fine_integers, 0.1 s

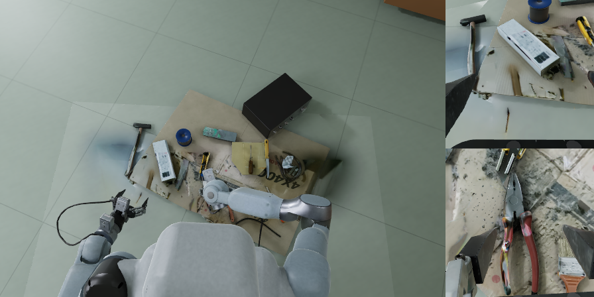R 371 35 73, 27 10 -96, 36 -93 0, 67. L 300 334 212, 79 -22 -58, -28 -96 -2, 101. Camera 55 -20 1461, 35 1 -94, 5 -100 1
37122,3504,7287,-30066,-5573,-4386,6672,30044,33395,21171,26678,-3929,13804,10140

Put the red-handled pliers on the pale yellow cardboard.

36714,4108,6805,-30100,-5626,-4240,6699,30044,33395,21171,26678,-3929,13804,10140
